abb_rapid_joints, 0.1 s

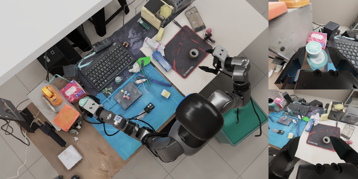R joints 14 -35 -69 -49 14 76 83, 161 -278 202, 75 31 -59, 34 -94 -5, 82. L joints -37 9 27 5 7 39 -3, 413 257 99, 91 22 -36, 24 -97 1, 60. Camera 122 203 1201, 15 -15 -98, -68 -73 0
T_ROB_R: MoveAbsJ [14.2,-35.2,-69.4,-49.0,13.5,76.3,82.7], vmax, fine, tool0;
T_ROB_R: g_MoveTo 81.8;
T_ROB_L: MoveAbsJ [-36.9,8.9,26.9,4.9,7.4,39.3,-3.2], vmax, fine, tool0;
T_ROB_L: g_MoveTo 59.8;

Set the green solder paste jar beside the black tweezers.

T_ROB_L: MoveAbsJ [-38.1,9.6,27.4,7.2,7.7,38.0,-2.3], vmax, fine, tool0;
T_ROB_L: g_MoveTo 58.7;
